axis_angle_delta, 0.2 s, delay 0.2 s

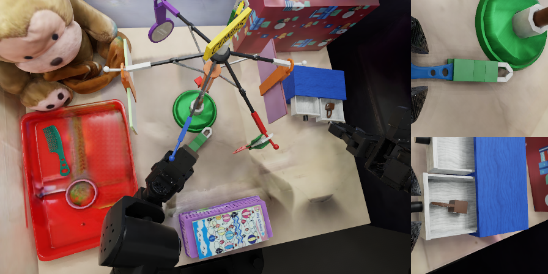R 416 -423 88, 60 -14 -79, -22 -98 1, 29. L 377 84 23, 37 -42 -83, -75 -66 -1, 38. Camera 325 142 731, 16 -19 -97, -15 -97 17

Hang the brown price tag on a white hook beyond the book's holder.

right position: 3.9 -0.6 1.4; rotation: 0.33 -0.06 -0.94 1.6; gripper: 3.0
left position: 0.4 -0.8 -1.1; rotation: -0.24 0.39 0.89 0.3; gripper: 0.0
